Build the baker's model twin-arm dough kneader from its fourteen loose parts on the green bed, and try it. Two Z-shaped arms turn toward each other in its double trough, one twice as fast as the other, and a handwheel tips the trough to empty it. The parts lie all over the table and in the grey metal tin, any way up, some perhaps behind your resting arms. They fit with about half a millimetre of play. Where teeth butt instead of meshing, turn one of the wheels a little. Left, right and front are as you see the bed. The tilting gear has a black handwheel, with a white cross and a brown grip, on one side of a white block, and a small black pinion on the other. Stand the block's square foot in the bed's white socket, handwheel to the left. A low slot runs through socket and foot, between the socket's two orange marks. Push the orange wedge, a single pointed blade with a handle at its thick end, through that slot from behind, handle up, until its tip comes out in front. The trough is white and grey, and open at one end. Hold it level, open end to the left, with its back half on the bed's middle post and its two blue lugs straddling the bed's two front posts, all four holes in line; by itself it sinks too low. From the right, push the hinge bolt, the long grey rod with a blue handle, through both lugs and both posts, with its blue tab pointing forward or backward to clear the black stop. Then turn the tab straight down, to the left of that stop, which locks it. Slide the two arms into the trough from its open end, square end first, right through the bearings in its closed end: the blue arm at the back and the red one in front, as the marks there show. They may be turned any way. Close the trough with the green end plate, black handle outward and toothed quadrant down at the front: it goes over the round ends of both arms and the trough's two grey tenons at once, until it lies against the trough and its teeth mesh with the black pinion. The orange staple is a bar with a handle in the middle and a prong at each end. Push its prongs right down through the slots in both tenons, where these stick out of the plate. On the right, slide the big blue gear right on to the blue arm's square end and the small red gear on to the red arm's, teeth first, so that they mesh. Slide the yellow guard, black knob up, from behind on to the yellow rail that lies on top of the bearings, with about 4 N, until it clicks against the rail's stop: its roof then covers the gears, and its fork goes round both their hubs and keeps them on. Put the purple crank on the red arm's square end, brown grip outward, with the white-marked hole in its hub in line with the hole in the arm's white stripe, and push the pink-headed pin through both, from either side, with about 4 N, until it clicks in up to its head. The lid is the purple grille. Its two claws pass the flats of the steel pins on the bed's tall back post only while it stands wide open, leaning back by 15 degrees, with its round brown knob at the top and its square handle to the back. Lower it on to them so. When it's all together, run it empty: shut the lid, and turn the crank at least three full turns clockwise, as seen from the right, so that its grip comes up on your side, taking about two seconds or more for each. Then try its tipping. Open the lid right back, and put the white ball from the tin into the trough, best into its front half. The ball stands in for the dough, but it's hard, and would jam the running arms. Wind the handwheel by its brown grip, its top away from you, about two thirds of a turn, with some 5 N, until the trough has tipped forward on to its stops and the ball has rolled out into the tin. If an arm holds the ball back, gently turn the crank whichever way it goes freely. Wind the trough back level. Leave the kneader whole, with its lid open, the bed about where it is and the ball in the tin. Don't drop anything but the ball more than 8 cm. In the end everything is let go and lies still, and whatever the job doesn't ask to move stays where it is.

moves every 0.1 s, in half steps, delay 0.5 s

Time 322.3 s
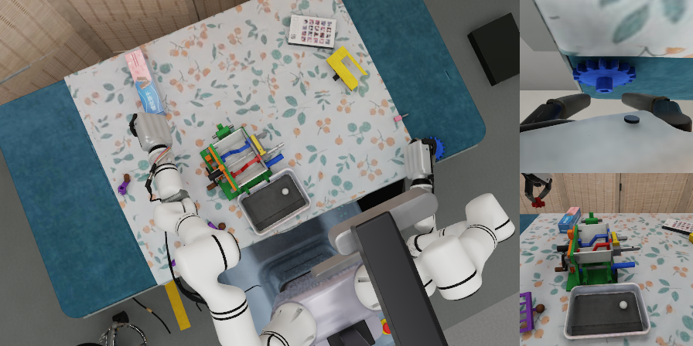C584 R628836306569564534455500590031e637766252 L433792305459591494498506600019e480698237

L631498444499546496490
L632494443501544492490
L631492444503544488490e487492490
L629494442505542486490e483502498
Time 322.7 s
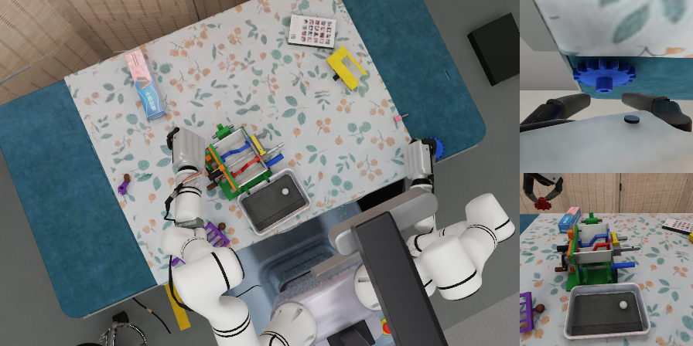C584 R628836306569564534455500590031e637766252 L455792293455589501529514595019e481688232

L616526448505538486490
L605560453503536488490
L571604464500524490490
L547626479500514490490
